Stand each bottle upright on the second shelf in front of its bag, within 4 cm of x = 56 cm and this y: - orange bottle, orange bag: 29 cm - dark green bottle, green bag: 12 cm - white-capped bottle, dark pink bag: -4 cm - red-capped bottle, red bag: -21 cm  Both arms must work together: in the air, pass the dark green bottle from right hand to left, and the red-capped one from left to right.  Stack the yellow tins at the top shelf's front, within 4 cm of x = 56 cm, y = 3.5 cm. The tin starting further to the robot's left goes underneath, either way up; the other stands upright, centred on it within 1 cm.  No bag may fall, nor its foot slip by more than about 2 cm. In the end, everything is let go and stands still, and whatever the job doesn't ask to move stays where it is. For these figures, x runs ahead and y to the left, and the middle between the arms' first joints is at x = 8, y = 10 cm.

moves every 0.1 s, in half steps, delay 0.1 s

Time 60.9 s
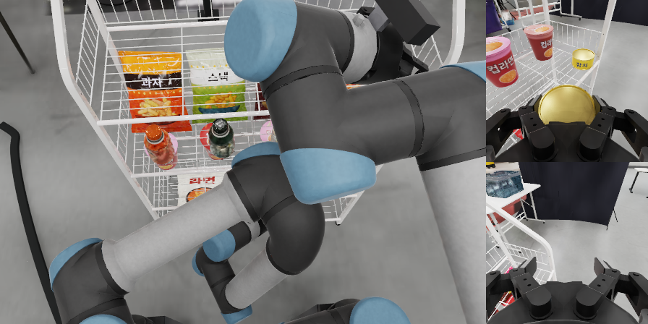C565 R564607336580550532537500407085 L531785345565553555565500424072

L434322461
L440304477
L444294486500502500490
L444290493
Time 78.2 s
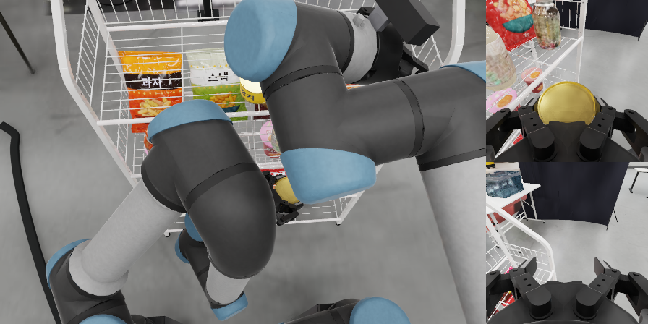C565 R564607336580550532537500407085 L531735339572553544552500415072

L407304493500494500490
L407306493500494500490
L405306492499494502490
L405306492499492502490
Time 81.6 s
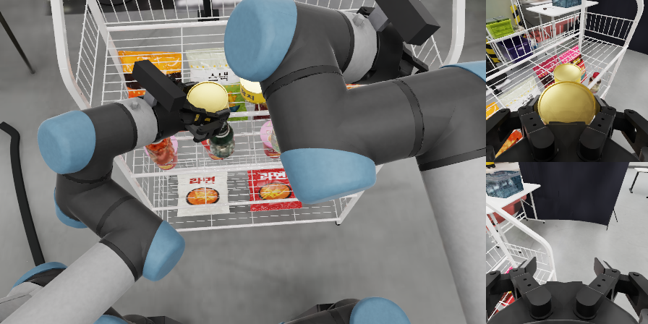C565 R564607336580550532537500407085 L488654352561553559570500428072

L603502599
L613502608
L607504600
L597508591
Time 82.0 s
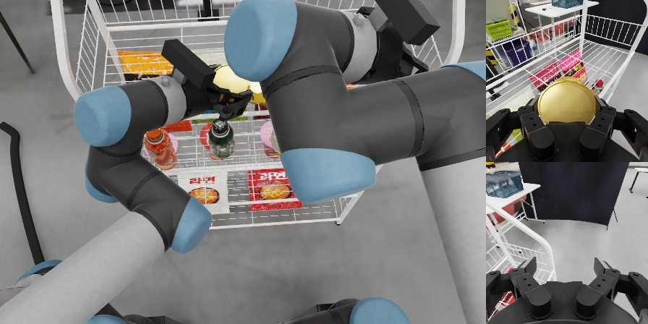C565 R564607336580550532537500407085 L499654363561553559570500428072

L576516569
L556524551
L536526533
L522526519
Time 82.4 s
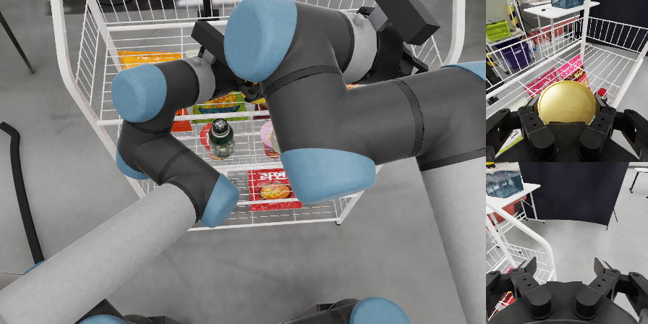C565 R564607336580550532537500407085 L509656372561553559570500428072

L512520510
L507512504
L504508501
L502506499
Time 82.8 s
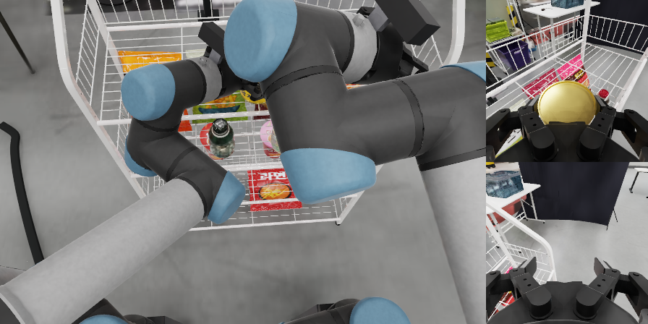C565 R564607336580550532537500407085 L510658374561553559570500428072

L502504499
L501504498
L501504498
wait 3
L501502498500500500514
L501502498500500500513
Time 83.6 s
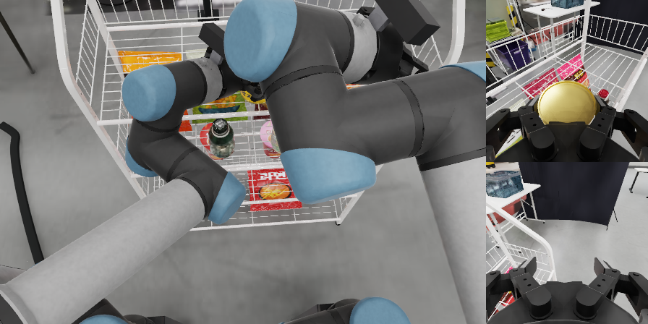C565 R564607336580550532537500407085 L511659374561553559570500428072

L500500500500500500513
L500500500500500500513
L500500500500500500512
hold
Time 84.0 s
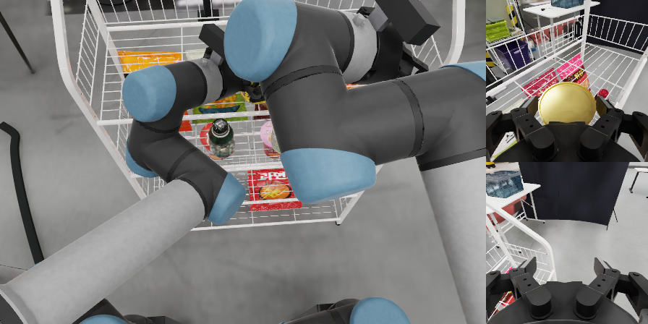C565 R564607336580550532537500407085 L511659374561553559570500428085

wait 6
L483496485
L467490468
L441482442
L418474421
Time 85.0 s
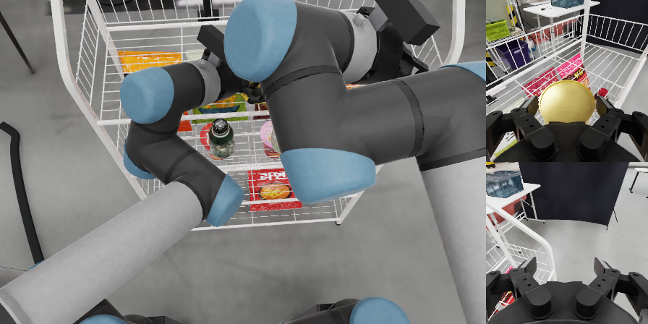C565 R564607336580550532537500407085 L509659372561553559570500428085

L408472412
L407472410
L418476421
L430480433
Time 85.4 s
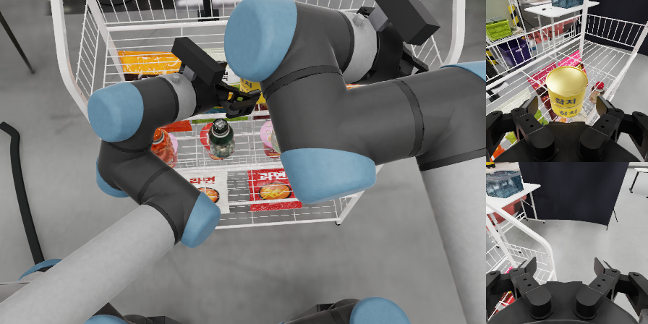C565 R564607336580550532537500407085 L499655363561553559570500428085

L450486455
L469490471
L481494484
L490496491
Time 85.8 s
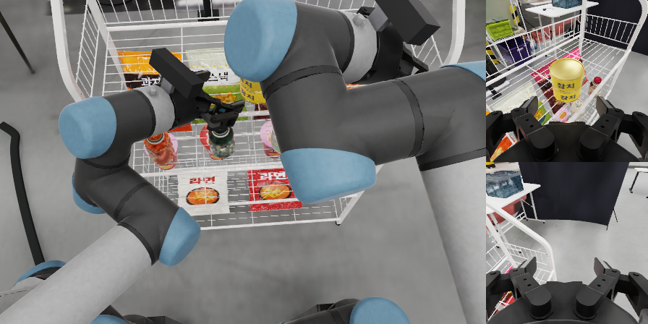C565 R564607336580550532537500407085 L493654356561553559570500428085

L495498496
L496498499
hold
hold
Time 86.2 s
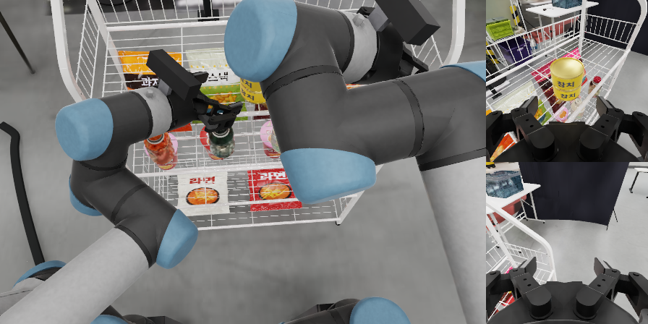C565 R564607336580550532537500407085 L492653356561553559570500428085

hold
hold
hold
hold
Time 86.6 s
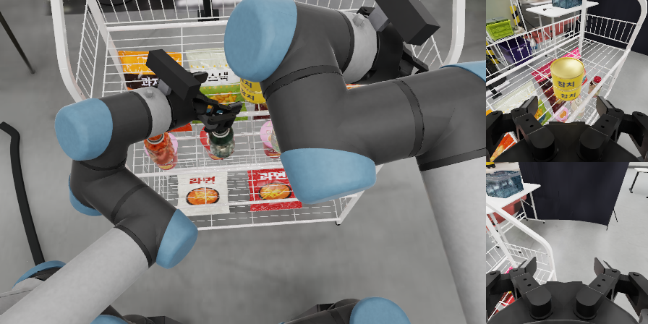C565 R564607336580550532537500407085 L492653356561553559570500428085

hold
hold
hold
hold
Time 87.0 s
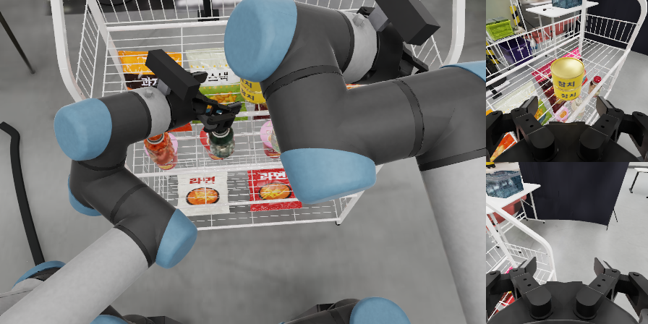C565 R564607336580550532537500407085 L492653356561553559570500428085

hold
hold
hold
hold
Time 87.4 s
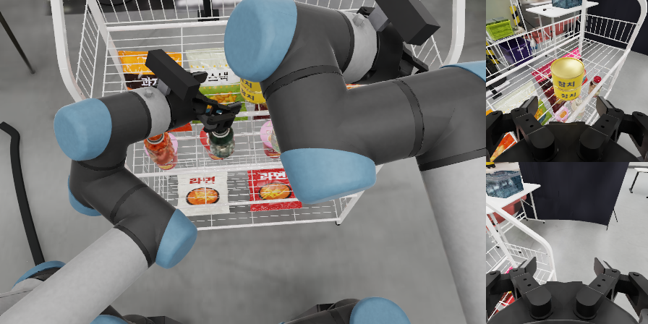C565 R564607336580550532537500407085 L492653356561553559570500428085

done
